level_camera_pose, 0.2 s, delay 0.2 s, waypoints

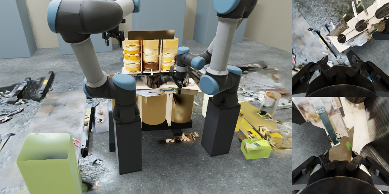R 238 644 1277, 2 100 6, 24 -7 97, 80. L -199 337 1283, -1 100 2, 90 1 -43, 85. Camera 653, 0 48 88, 100 0 0
R559661569502600506524493597080 L450584571499600502590501457085

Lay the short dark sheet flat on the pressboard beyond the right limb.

R567661567501600507523493597071
